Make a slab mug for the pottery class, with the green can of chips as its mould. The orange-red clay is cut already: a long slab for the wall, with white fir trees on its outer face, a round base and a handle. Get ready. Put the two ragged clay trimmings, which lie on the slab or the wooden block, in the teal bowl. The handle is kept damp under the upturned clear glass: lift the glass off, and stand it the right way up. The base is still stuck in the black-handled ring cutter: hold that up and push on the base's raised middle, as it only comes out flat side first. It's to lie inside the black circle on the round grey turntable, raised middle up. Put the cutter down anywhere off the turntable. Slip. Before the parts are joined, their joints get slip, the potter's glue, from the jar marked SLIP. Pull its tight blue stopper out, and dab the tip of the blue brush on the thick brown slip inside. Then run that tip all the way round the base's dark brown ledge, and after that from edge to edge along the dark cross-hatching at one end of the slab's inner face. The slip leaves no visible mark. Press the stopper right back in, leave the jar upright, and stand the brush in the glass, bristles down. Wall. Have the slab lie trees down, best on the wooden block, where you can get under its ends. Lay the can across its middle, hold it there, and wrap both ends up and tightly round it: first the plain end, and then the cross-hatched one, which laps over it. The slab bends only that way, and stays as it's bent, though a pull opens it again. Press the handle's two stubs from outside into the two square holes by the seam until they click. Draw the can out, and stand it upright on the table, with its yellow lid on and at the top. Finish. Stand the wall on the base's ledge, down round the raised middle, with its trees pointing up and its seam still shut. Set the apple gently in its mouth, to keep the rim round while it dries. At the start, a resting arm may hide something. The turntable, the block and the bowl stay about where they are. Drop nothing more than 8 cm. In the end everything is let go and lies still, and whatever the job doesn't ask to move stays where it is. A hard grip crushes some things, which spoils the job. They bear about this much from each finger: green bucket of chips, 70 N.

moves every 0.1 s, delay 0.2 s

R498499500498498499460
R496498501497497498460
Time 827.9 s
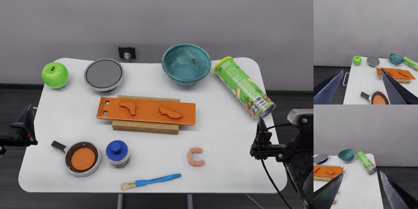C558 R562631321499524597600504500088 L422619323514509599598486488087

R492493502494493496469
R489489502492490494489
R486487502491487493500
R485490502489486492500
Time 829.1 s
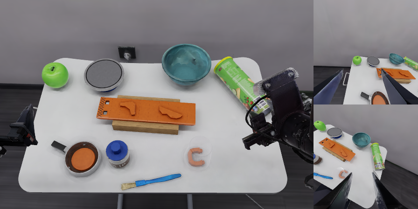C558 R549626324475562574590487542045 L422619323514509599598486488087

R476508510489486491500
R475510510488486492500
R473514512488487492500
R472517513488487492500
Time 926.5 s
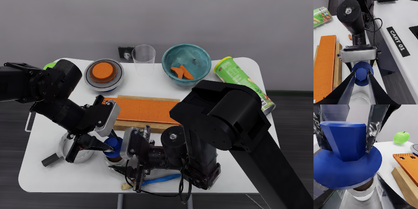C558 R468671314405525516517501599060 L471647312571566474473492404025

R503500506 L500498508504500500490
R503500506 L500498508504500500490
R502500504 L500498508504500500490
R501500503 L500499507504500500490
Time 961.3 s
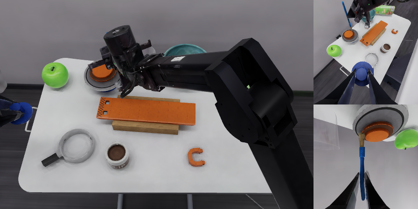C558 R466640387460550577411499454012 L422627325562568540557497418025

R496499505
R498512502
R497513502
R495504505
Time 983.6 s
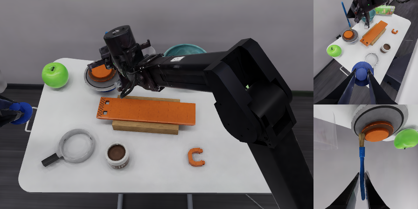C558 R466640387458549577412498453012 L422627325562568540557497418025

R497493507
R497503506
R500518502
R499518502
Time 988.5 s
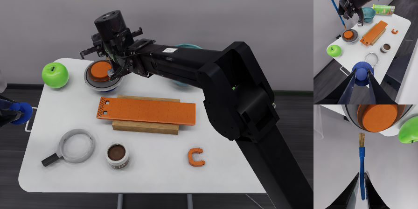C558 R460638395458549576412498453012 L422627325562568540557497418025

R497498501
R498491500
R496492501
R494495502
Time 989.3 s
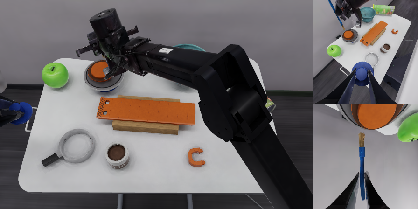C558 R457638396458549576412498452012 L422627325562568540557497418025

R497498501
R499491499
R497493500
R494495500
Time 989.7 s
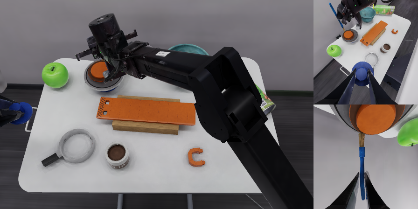C558 R456640396458550576412499452012 L422627325562568540557497418025

R495505500
R498520499
R499521499
R496512499
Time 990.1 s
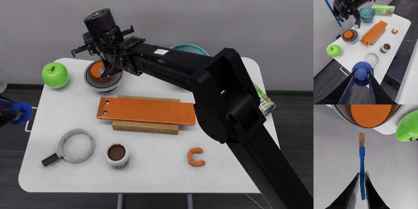C558 R454638396457549576412498452012 L422627325562568540557497418025

R497498499
R498491499
R496493498
R492495497
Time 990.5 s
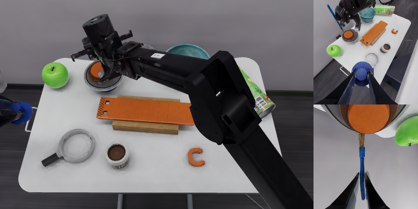C558 R453640395458550576412499452012 L422627325562568540557497418025

R493506497
R497519497
R498520498
R494512497
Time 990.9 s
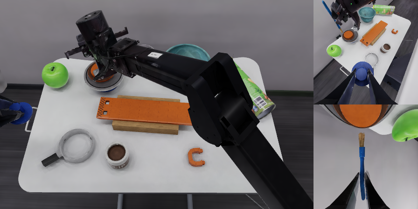C558 R450638394457549576412498452012 L422627325562568540557497418025

R495498498
R497491498
R496493497
R494497495
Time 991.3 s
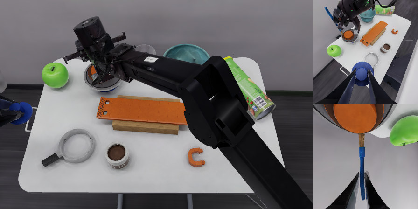C558 R449640393458550576412499452012 L422627325562568540557497418025

R495508495
R497518497
R499517499
R498512498
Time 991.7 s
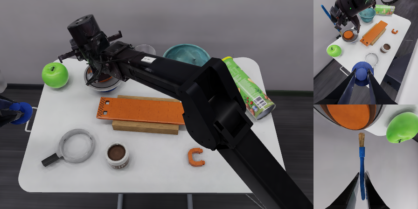C558 R446638392457549576412499452012 L422627325562568540557497418025

R499499498
R499491498
R498493497
R497495495
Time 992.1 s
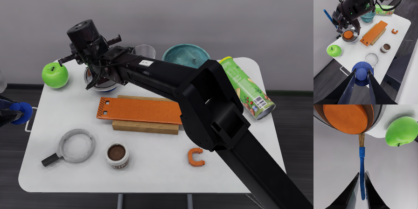C558 R446640391458550576412499452012 L422627325562568540557497418025

R497504496
R499512498
R500510498
R500507497
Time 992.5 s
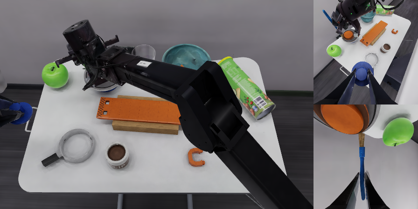C558 R444640390458550576412499452012 L422627325562568540557497418025

R500499497
R500492497
R499493494
R498494493
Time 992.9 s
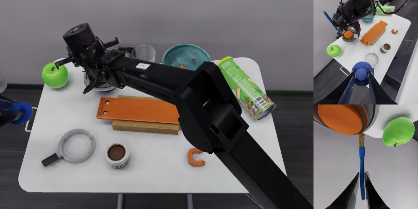C558 R444640389458549576412499453012 L422627325562568540557497418025

R498503495
R500512498
R502511500
R501507499
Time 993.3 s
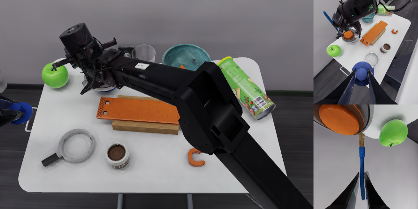C558 R443640387458550575412499452012 L422627325562568540557497418025

R501506496
R501499496
R501492496
R501492496
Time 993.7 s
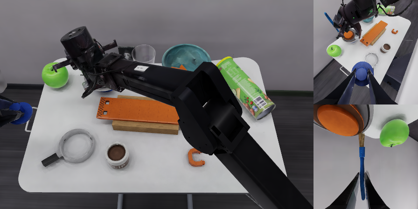C558 R443640387458548577412499453012 L422627325562568540557497418025

R500491496
R500493498
R500496499
hold
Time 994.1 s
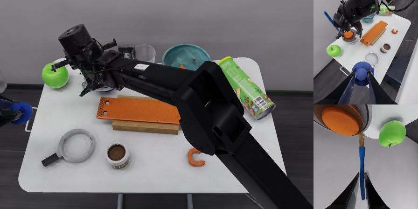C558 R443639386458550576412499452012 L422627325562568540557497418025

hold
hold
hold
hold
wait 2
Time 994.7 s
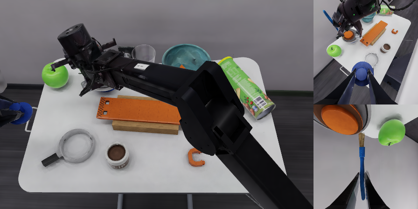C558 R443638386458550576412499453012 L422627325562568540557497418025

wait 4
R500502497
R500503495
R499509496
R499513499
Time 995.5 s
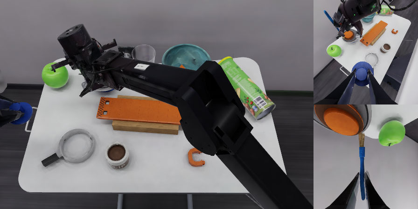C558 R444639385459551576412499453012 L422627325562568540557497418025

R500510499
R501507496
R501500496
R500492497
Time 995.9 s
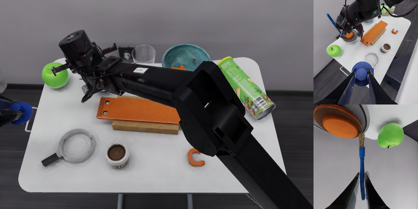C558 R444640384459549577412499453012 L422627325562568540557497418025

R501494494
R502495492
R501505494
R500515499
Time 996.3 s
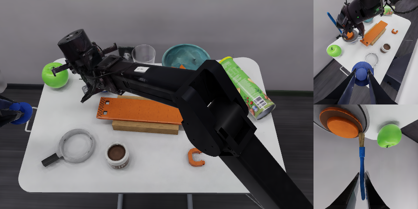C558 R444639382459550576412499453012 L422627325562568540557497418025

R501512498
R503509496
R502500496
R501492497
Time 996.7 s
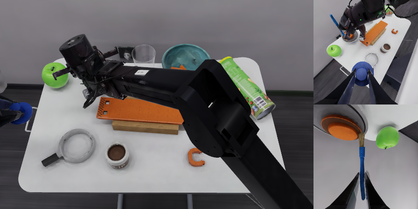C558 R445640380458549577412499453012 L422627325562568540557497418025

R503494495
R504495493
R503506495
R501515499
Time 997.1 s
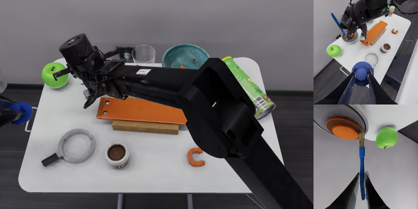C558 R446639379459550576412499453012 L422627325562568540557497418025

R501512499
R503509498
R503500498
R502492498
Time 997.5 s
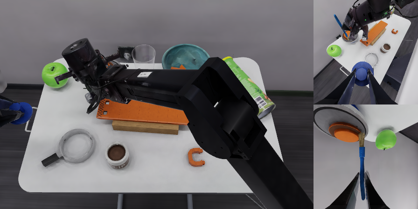C558 R447640377458549577412499453012 L422627325562568540557497418025

R504494497
R505495497
R503507497
R500516499
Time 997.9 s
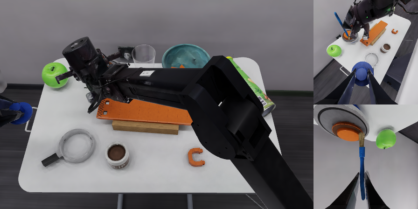C558 R448639376459550576412499453012 L422627325562568540557497418025

R501513500
R503510499
R503500499
R503492499
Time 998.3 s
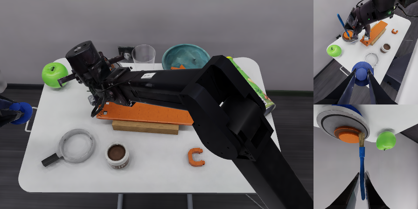C558 R449640376459549577412499453012 L422627325562568540557497418025

R505494499
R506496499
R505508499
R502517501
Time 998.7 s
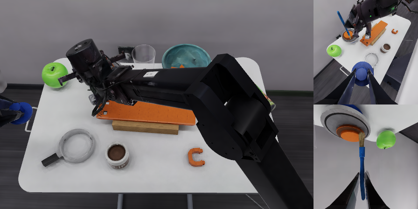C558 R450638375459550576412499453012 L422627325562568540557497418025

R502512501
R504509501
R503499500
R503492501
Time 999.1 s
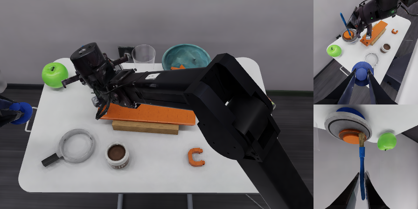C558 R452640375459549577411499454011 L422627325562568540557497418025

R505493501
R506496501
R505508501
R502518501
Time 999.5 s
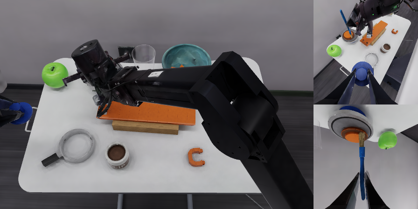C558 R453638375459550577411499454011 L422627325562568540557497418025

R502514502
R504511502
R504499502
R503492501
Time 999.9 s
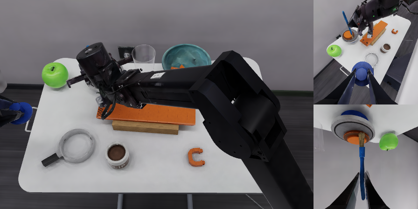C558 R455640375459549577411498454011 L422627325562568540557497418025

R506494502
R508496504
R507508504
R503517502
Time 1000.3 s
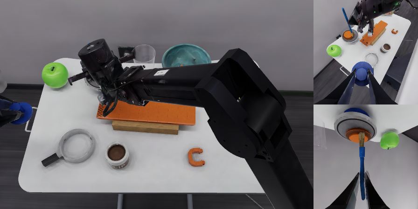C558 R457638375459550577411498454011 L422627325562568540557497418025

R498514500
R502511502
R506507504
R506499504
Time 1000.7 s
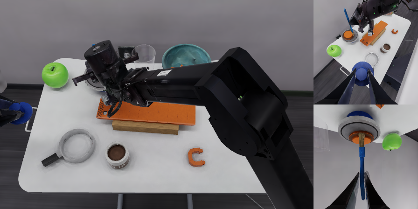C558 R458640376459549577411498454011 L422627325562568540557497418025

R504492502
R504492502
R503493502
R502497502
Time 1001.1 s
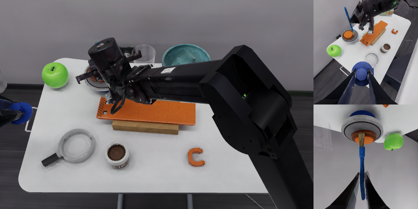C558 R460639377459550577411498454011 L422627325562568540557497418025

hold
R499502500
R499503500
R499502500
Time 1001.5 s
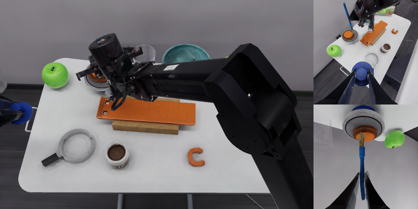C558 R461637378459549577411498454011 L422627325562568540557497418025

R499502500
R499502500
R499502500
R499502500
R499502501
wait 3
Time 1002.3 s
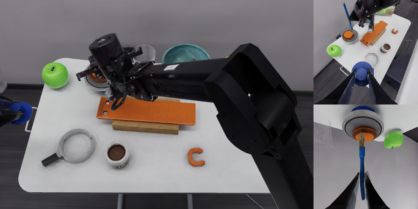C558 R461637377459550576412498453011 L422627325562568540557497418025

hold
hold
R500502500
R500502500
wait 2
R497499503
R493496505
R484494513
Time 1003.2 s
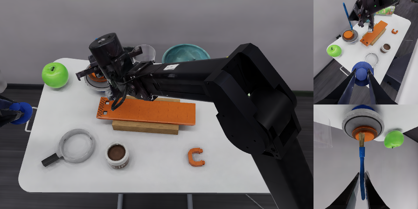C558 R460637378459550576412498453011 L422627325562568540557497418025

R476495520
R481499515
R483503512
R482504512
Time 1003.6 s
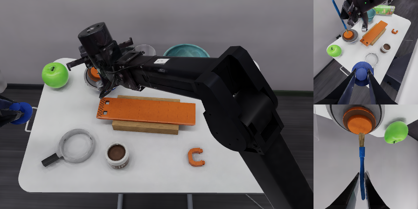C558 R454635384458549577412498453011 L422627325562568540557497418025

R482503512
R487504508
R491505506
R493506505
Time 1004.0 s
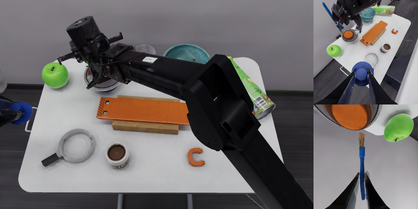C558 R447636389458549576412498453011 L422627325562568540557497418025

R495505503
R498507500
R499506499
R499505499
